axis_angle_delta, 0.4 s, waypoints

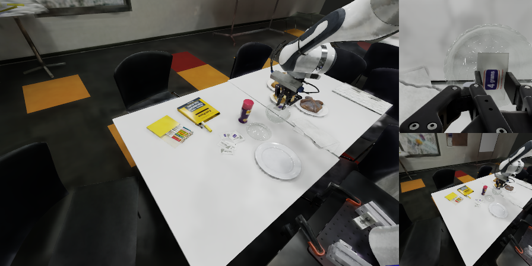R 580 -263 90, 0 0 -100, 100 -7 0, 33. Camera 248 525 611, 54 -45 -72, -58 -81 7

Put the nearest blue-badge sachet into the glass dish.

position: 0.0 0.2 -2.8; rotation: -0.81 0.57 -0.14 0.2; gripper: 0.0
